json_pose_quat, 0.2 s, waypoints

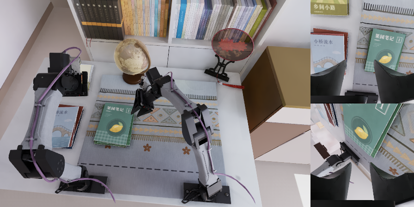R 327 74 125, -19 70 -69, 9 -68 -72, 38. L 341 314 253, 56 6 -83, 10 -99 0, 59. Camera -100 -35 966, 50 2 -87, 7 -100 2
{"right": {"position": [0.327, 0.074, 0.125], "rotation": [0.390, -0.915, -0.080, 0.073], "gripper": 0.038}, "left": {"position": [0.341, 0.314, 0.253], "rotation": [0.015, -0.955, -0.049, -0.292], "gripper": 0.059}}

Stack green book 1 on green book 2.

{"right": {"position": [0.334, 0.066, 0.138], "rotation": [0.382, -0.919, -0.082, 0.045]}, "left": {"rotation": [0.014, -0.955, -0.050, -0.292], "gripper": 0.060}}
